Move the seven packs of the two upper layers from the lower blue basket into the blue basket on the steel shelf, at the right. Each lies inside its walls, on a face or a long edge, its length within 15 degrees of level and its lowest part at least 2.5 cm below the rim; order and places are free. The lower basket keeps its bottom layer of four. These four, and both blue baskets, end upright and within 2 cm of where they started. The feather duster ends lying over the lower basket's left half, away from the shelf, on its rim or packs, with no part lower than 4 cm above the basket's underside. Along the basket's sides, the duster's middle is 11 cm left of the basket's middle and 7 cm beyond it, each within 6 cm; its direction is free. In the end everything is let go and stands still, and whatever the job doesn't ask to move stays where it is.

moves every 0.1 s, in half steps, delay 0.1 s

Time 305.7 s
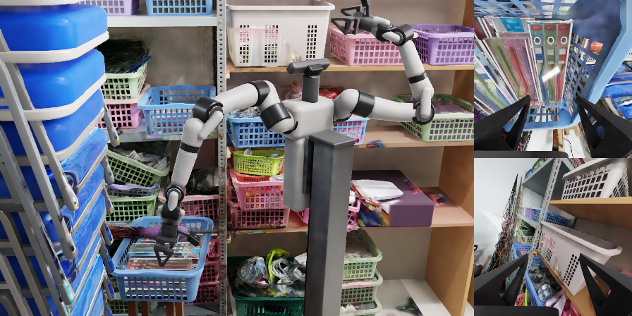C521 R593546730415480550553469579089e665628684 L436740615480598493496492400079e476615637

L491520513
L490518515
L489512509
L490512508
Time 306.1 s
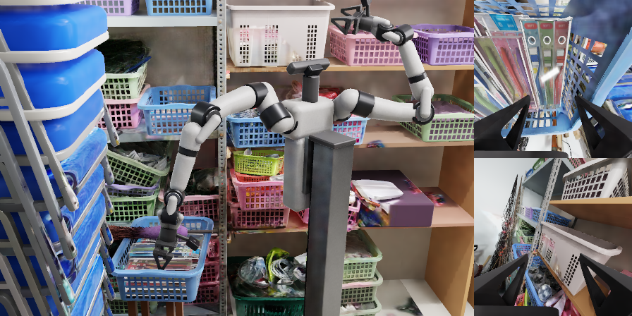C521 R593546730415480550553469579089e665628684 L436744615481598493496492400079e474619638

L491512511
L491512511
L492506512
L495502511
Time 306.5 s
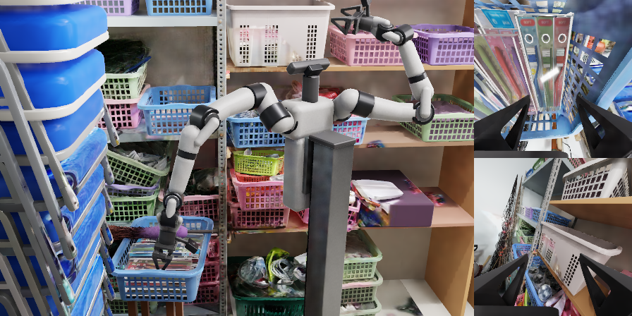C521 R593546730415480550553469579089e665628684 L435746615481598493496492400079e474621639

L493498510
L493498510
L493498510
L493498510
L496498507
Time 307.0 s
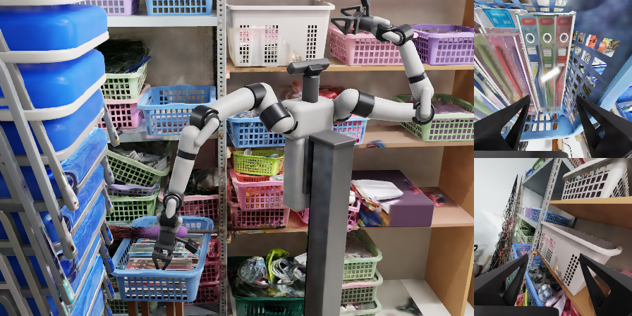C521 R593546730415480550553469579089e665628684 L435746616480598494496493400079e473622640

L497498505
L498498503
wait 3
L493512500
L487524501
L494530501
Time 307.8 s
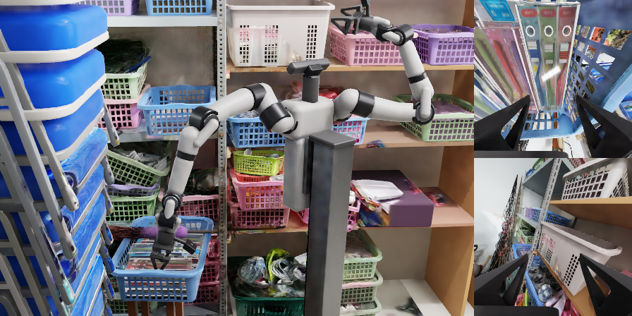C521 R593546730415480550553469579089e665628684 L432748616479598495496494400079e473624640

L504520501
L502514497
L498512496
L501516498
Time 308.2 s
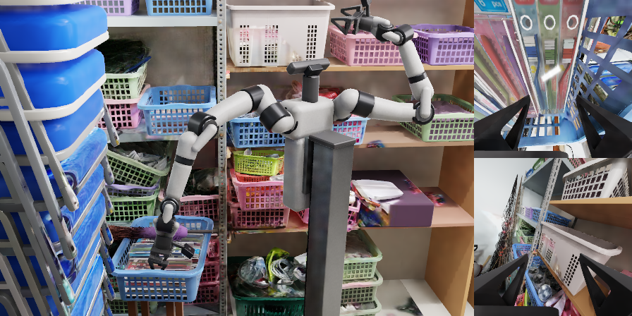C521 R593546730415480550553469579089e665628684 L430751617479598495496494400079e472629642

L503516499
L501514498e499510494
L502514497e500510493
L512508486
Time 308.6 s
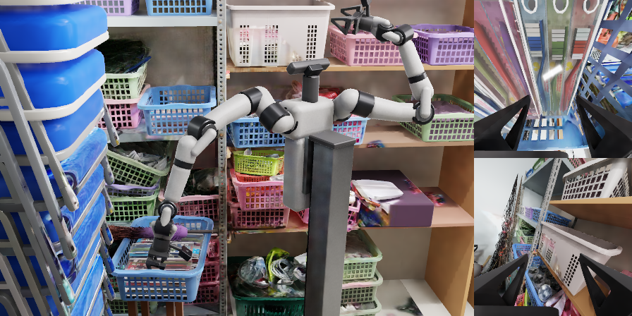C521 R593546730415480550553469579089e665628684 L427754621477597498496497400079e471632643

L516502477493498496500
L512500486495500497500
L510500485494500498500
L510500485494500498500
L510500485495500497500
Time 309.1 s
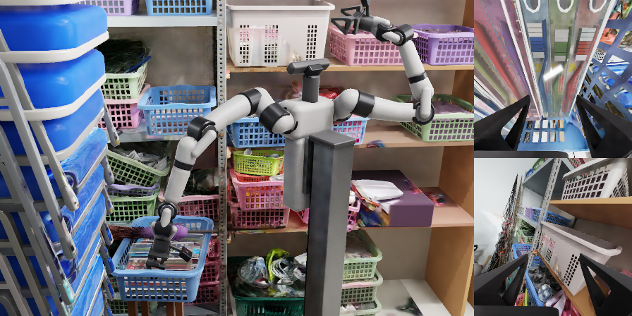C521 R593546730415480550553469579089e665628684 L428755619478598497496496400079e471632642

L509500489
L508500491
L507500493
L504500493
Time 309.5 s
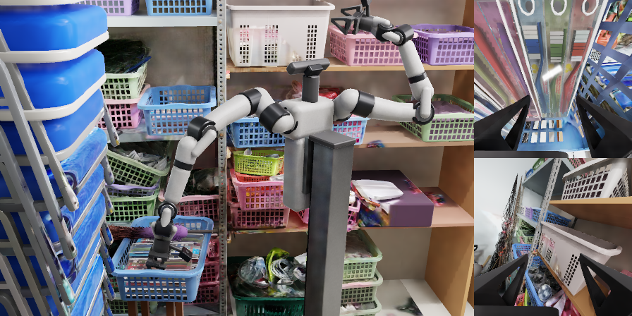C521 R593546730415480550553469579089e665628684 L429755618478598496496495400079e471632642

L505500496
L506502499
hold
hold
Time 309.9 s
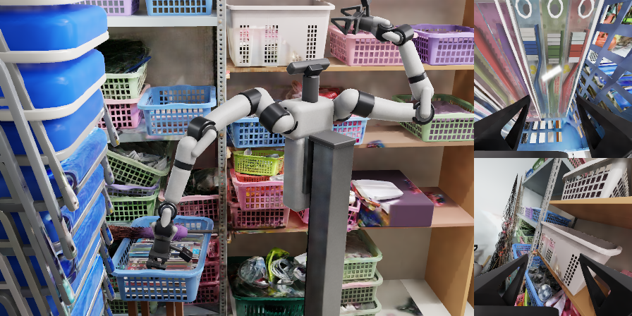C521 R593546730415480550553469579089e665628684 L429754617479598496496495400079e471632642

hold
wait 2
L498506499
L496516499
L496524502500500500494
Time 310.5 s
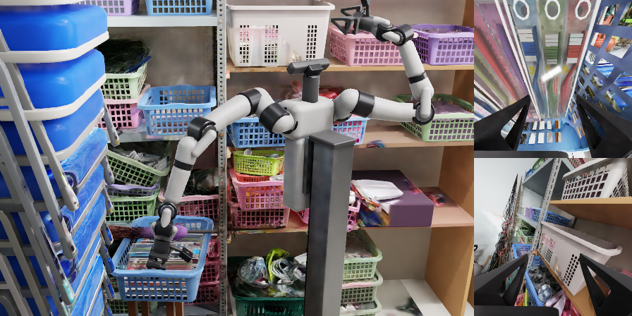C521 R593546730415480550553469579089e665628684 L429755616479598496496495400079e471633642

L499530509500500500494
L502526511500500500478
L500500500500500500481 B500500500
L500500500500500500491
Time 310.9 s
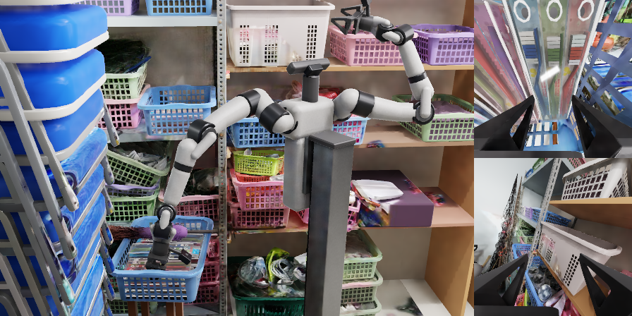C521 R593546730416480550554469578089e665627684 L429755616480598495496494400059e471635643

L494502498
hold
hold
L498504499493500503500
L498508499486500503500
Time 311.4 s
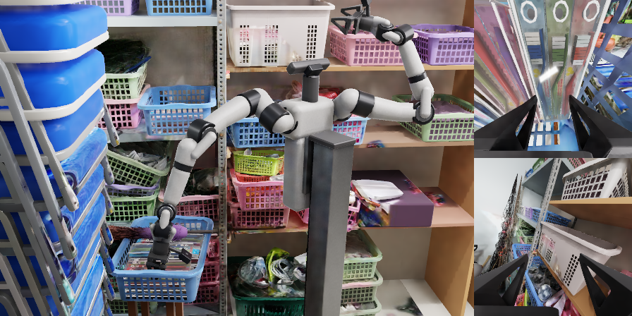C521 R593546730416480550554469579089e665627684 L429756616480598495496494400055e471634643

L496506502488500504500
L501504510
L498504511
L498502513
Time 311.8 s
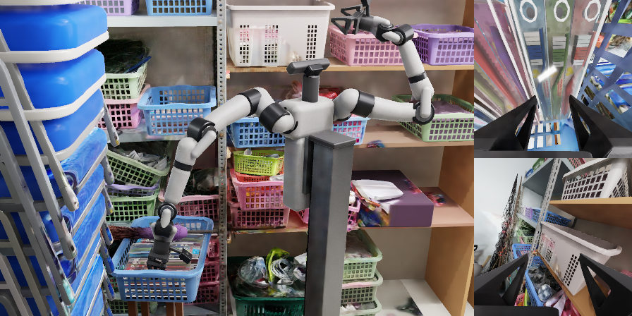C521 R593546730415480550553469579089e665627684 L429756616479597489497488401056e471633643

L498502518
L498502521
L497502519
L497502519
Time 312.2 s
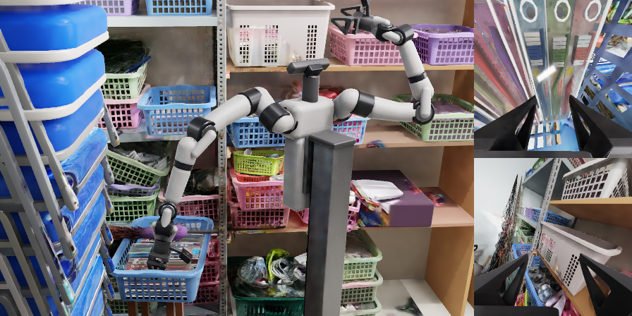C521 R593546730415480550553469579089e665627684 L429756616478597487497487401056e471633643

L497502519
L498502518
L498502518
L497502519
L498502518
L499502516
L500502514
L500502514
L499502512
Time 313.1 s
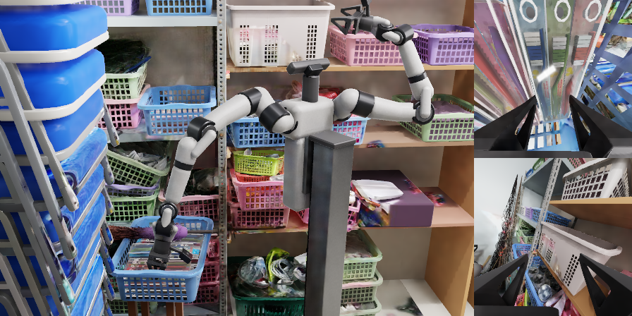C521 R593546730415480550553469579089e665627684 L429756616478597487497486401056e471632643

L499502512
L501502510
L501502510
L501502510
L502502508
L502502508
L500502507
L501502506
L501502506
L501502506
L501502506
L501502506
L501500506
L501502506
L501502506
L501502506
L501500510
L502500511
L501500513
L501500513
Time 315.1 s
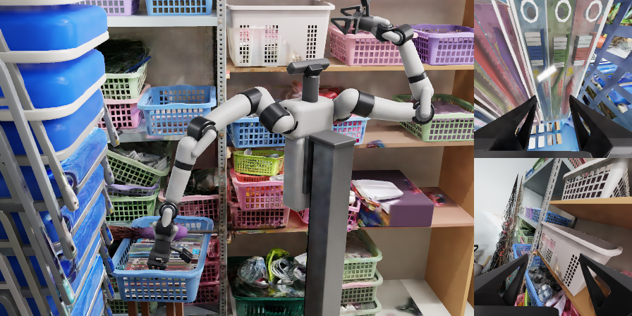C521 R593546730415480549553469579089e665627684 L429756617478597488497487401056e471632643

L499498512
L501498510
L500498507
L499498504
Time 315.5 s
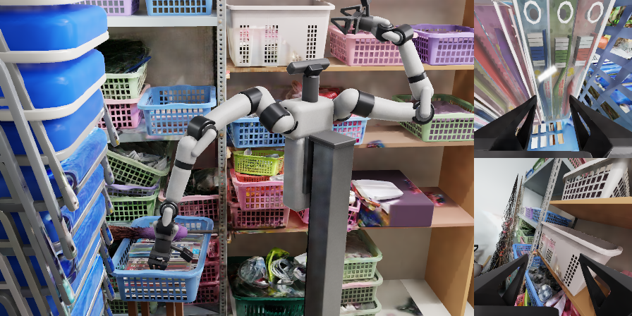C521 R593546730415480549553469579089e665627684 L429756618478597488497487401056e471632643

hold
hold
L498498503
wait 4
L497496493
L497494486
L499494487
L497494483500500500513
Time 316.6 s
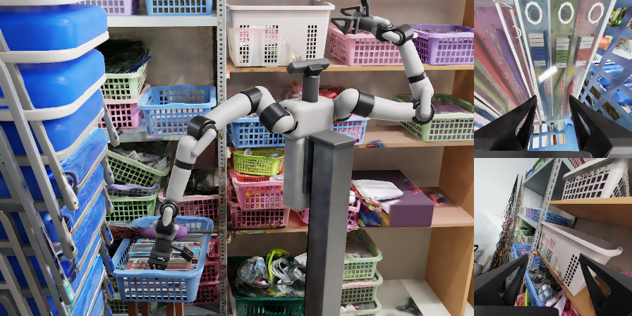C521 R593546730415480549553469579089e665627684 L430756619479597489497488401056e471631643

L494492477499500502513
L495494475497500501509
L496494473497500501512
L495494468494500501511
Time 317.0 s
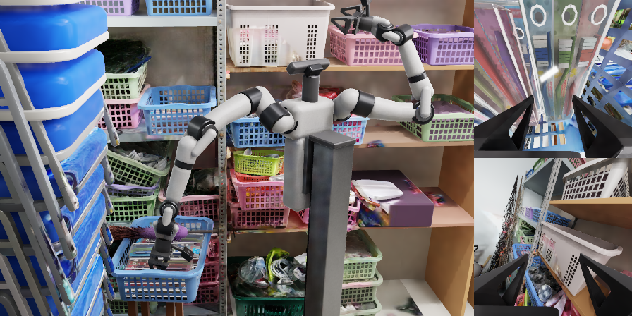C521 R593546730415480549553469579089e665627684 L430756619479597490496490401071e471632643

L495494472496500502507
L493494478
L493494478
L493494478
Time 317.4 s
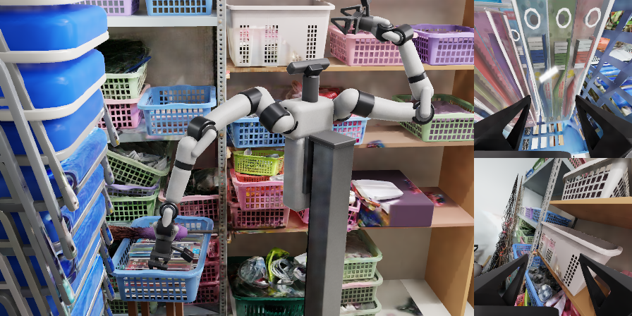C521 R593546730415480549553469579089e665627684 L430756618480597491496490401076e471632643

L495494479
L496494485
L495494489
L496494492
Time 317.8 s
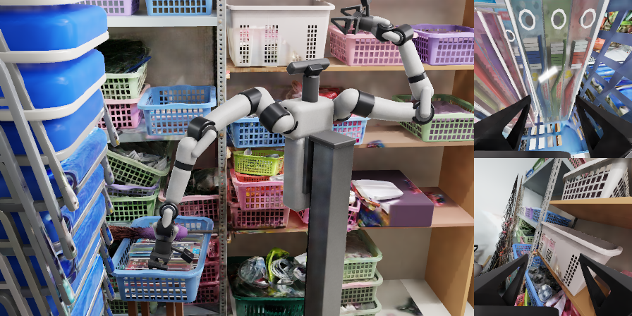C521 R593546730415480549553469579089e665627684 L430756617479597489496488401077e471632643

L496496495
L497496498
L497498498
hold
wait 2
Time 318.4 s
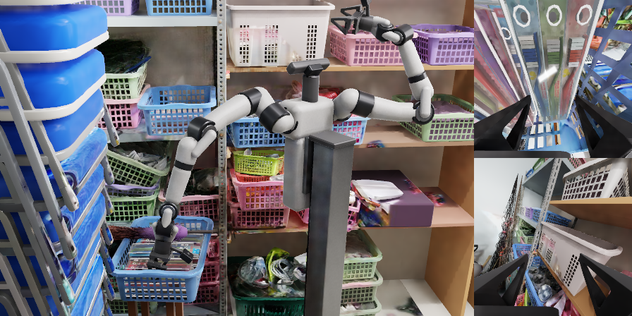C521 R593546730415480549553469579089e665627684 L430756616479597489496488401077e471632643

hold
L500500500500498500504
L500500500500500500504
L500504500
L498510499
L497508501
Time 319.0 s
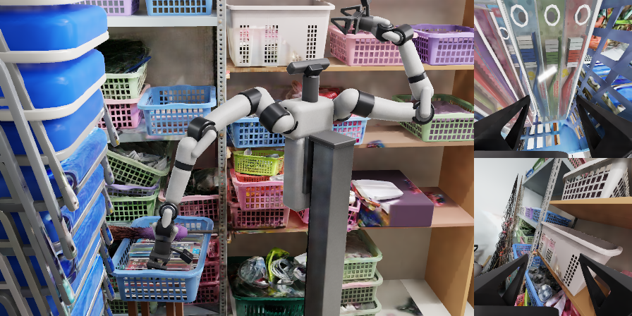C521 R593546730415480549553469579089e665627684 L429756615478597488497487401079e471633643

L503506507
L504504505
L502502504
L502502504
L502502504
L502502504
L502502504
hold
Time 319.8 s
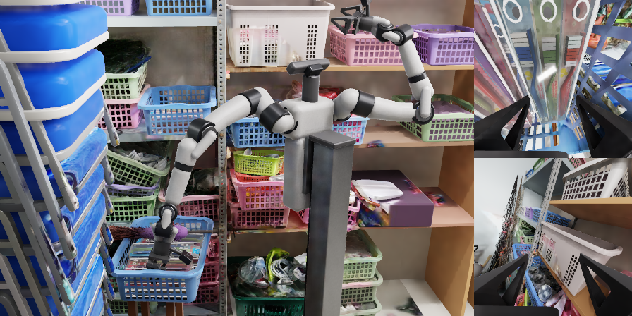C521 R593546730415480549553469579089e665627684 L429756615479597488496487401079e471634643

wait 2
L499504502500500500493
L499508502500500500493
L498514503500500500495
L496516502
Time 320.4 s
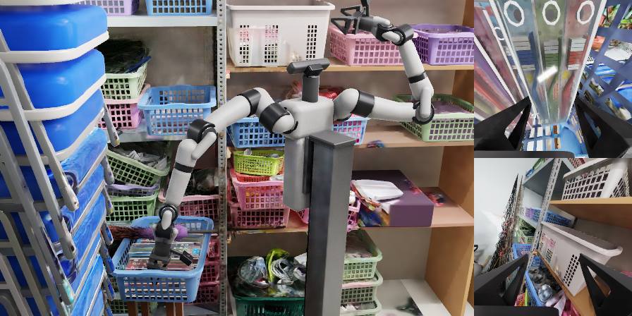C521 R593546730415480549553469579089e665627684 L429758615479597488496487401073e471635643

L496510502500500500482
L499504502501498498482
L499502502500498500483
L501502503500500500483
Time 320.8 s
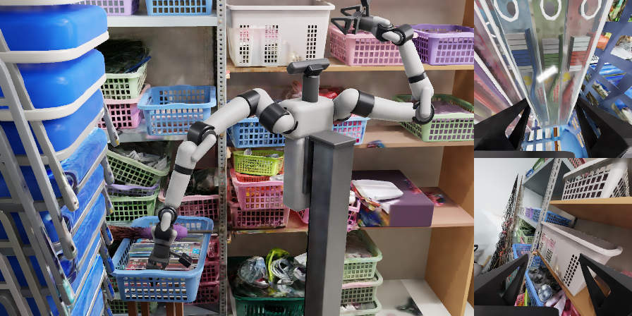C521 R593546730415480549553469579089e665627684 L428759615479597488496487401072e471636644

L501502503500500500483
L499472502
L499444502
L491408499
L482384488
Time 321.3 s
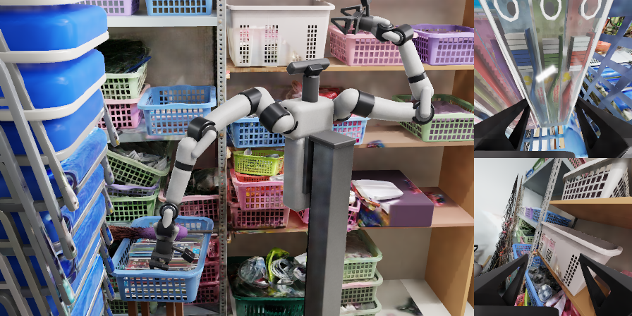C521 R593546730415480549553469579089e665627684 L431752619481598491495490401072e473628641

L481378485497498505490
L488386492
L491406496
L491422492
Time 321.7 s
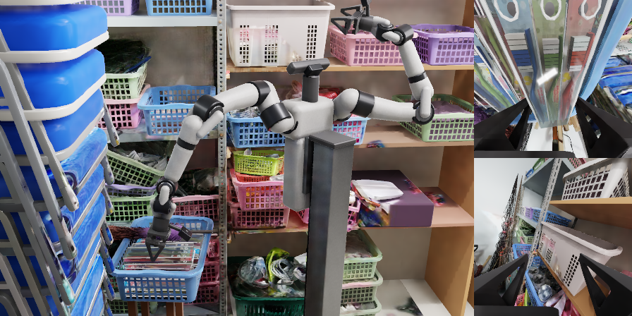C521 R593546730415480549553469579089e665627684 L429731618479597490496489401072e478611634

L498456489
L499482490
L503496492
L501496496
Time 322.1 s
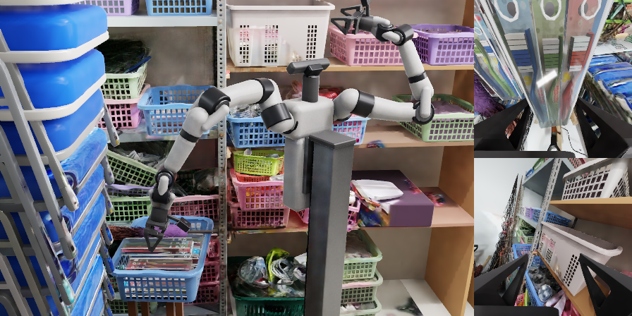C521 R593546730415480549553469579089e665627684 L428726617479597490496489401072e482606631

L499496494
L499496494
L499496494
L501496496
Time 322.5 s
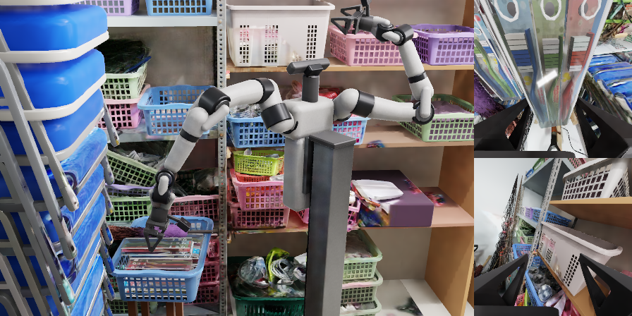C521 R593546730415480549553469579089e665627684 L428726617479597490496488401072e482606631

L501496496
hold
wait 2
L503468528503498499490
L503436557506498499490
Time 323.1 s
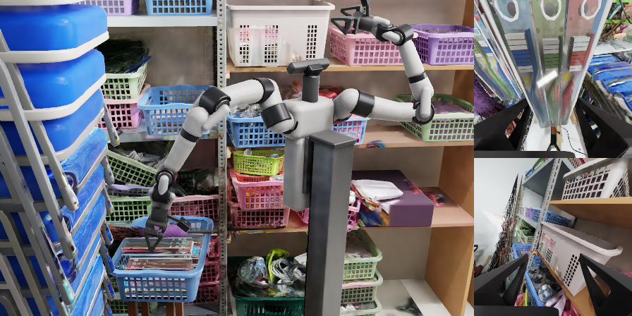C521 R593546730415480549553469579089e665627684 L430724618481597488496487401072e485604629

L496414577508498503490
L489406582508498506490
L497408580509498504490
L498406578509498504490
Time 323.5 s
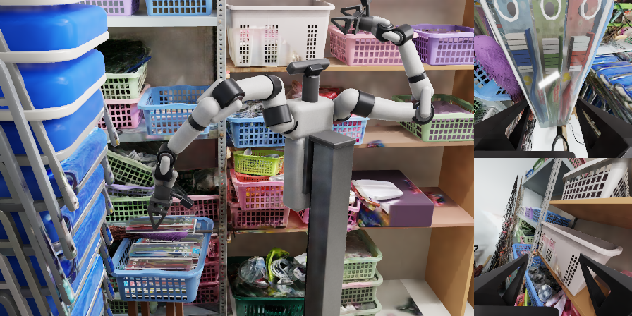C521 R593546730415480549553469579089e665627684 L431707633480598492496491400072e495596622

L500408579509496501490
L500408582509498501490
L501410580508498503490
L503410582509498501490
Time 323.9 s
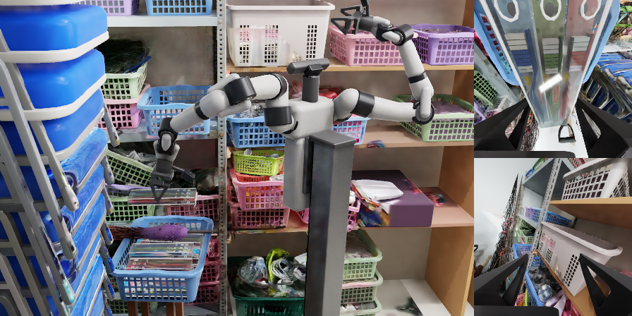C521 R593546730415480549553469579089e665627684 L431689649480598496498496400072e502593617

L503410582509498501490
L503410582509498501490
L506412581509498501490
L503412582509500501490
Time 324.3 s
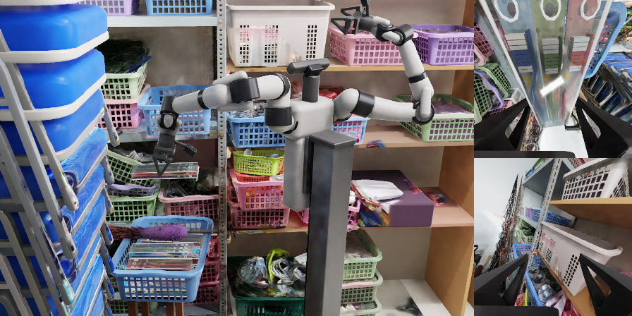C521 R593546730415480549553469579089e665627684 L432671665480598501500501400072e504592616

L505412583507500500490
L505410585507500500490
L506412591509500501490
L505412590509500501490
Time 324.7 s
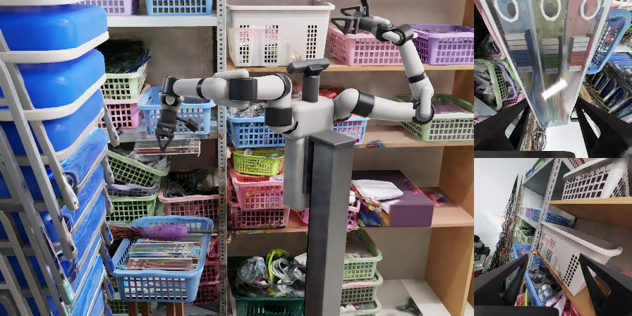C521 R593546730415480549553469579089e665627684 L433653680479598505502505400072e502591617

L507412589509500501490
L507412589510500499490
L506414588508500498490
L504416592507498500490
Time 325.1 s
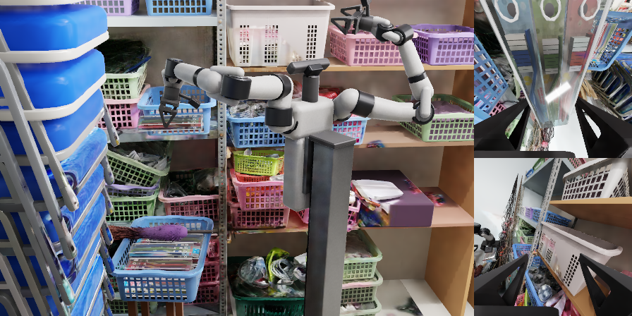C521 R593546730415480549553469579089e665627684 L435636697479597509502510401072e497590622

L504436587507500500490
L504456580507502500490
L503466572506500499490
L501476552
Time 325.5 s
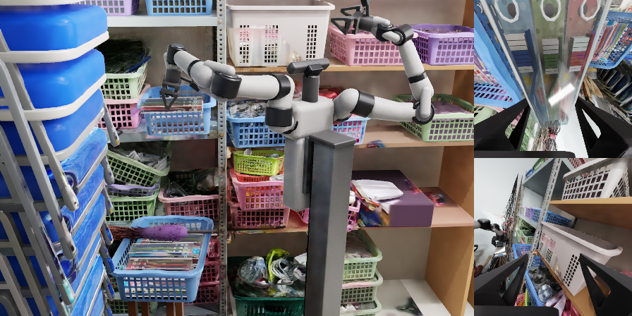C521 R593546730415480549553469579089e665627684 L435625712478597512503513401072e489590629

L503484557506500499490
L500488568506498499490
L501486580507498500490
L503496557
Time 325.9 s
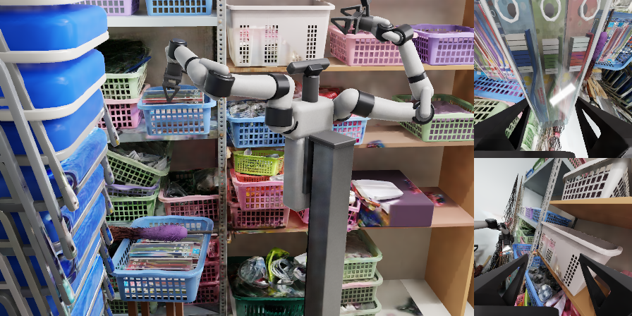C521 R593546730415480549553469579089e665627684 L435622724478596516504518402072e484590636

L499500555504500498490
L494498566
L497498580506498499490
L505504561
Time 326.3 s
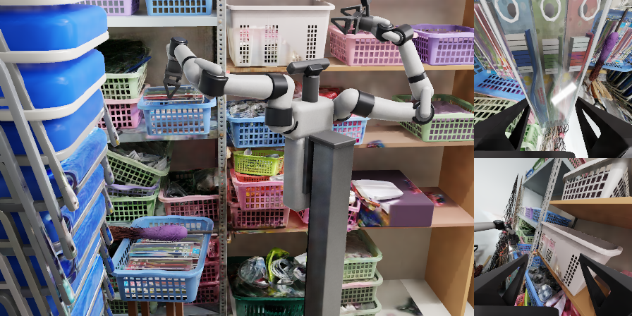C521 R593546730415480549553469579089e665627684 L435622736478596518505519402072e480591644

L501502559506500499490e492496545
L495496569506498499490e490496554
L499488584508500503490
L510486567508504503490
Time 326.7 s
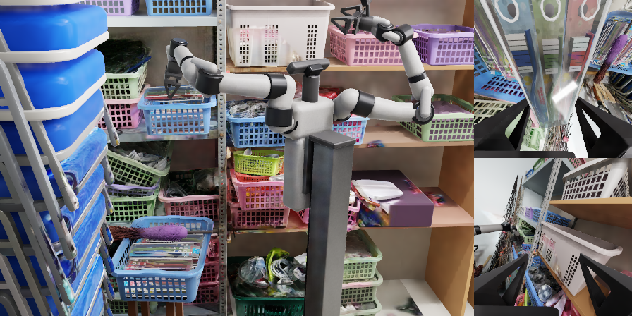C521 R593546730415480549553469579089e665627684 L434623747478596519506520402072e477592654

L506494562507500500490
L495496569508496498490
L498496583508498498490e498500571
L508504563e507494555
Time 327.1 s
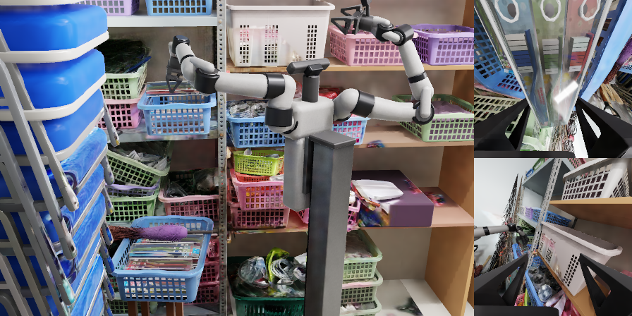C521 R593546730415480549553469579089e665627684 L433622760478595522507524403072e475593664

L508496563
L503484574509502501490
L504490584509500501490
L511502563
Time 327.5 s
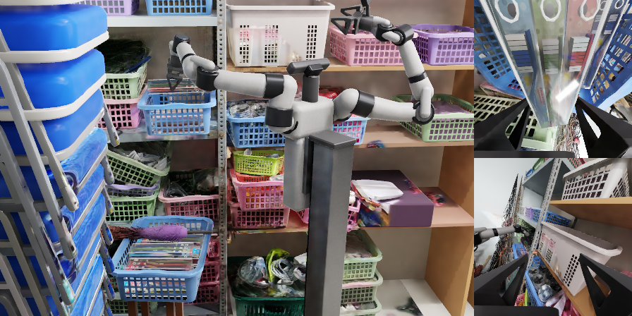C521 R593546730415480550553469579089e665627684 L433621772476594524507527404072e476593676

L509508562504502498490e516498559
L501502570507500497490e524498572
L502494580507500500490
L517490569507504500490
